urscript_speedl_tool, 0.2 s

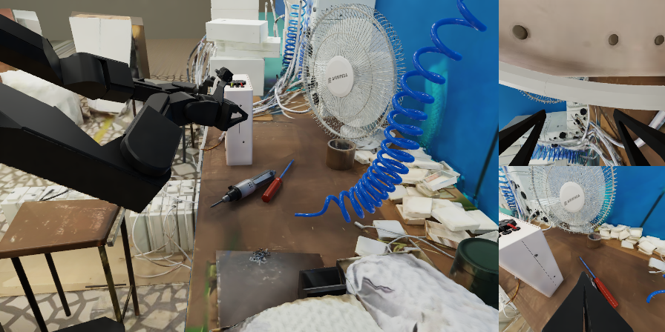R -14 344 885, 77 34 55, 58 0 -81, 0. L -82 419 1213, 98 14 -12, -15 99 -2, 99. Camera 546, 0 48 88, 100 0 0

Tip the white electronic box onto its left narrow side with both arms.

speedl(in_tool([-0.003, 0.001, -0.002, 0.00, 0.00, 0.00]), a=5) # right
rq_move(255) # right
speedl(in_tool([0.000, 0.000, 0.000, 0.00, 0.00, 0.00]), a=5) # left
rq_move(2) # left
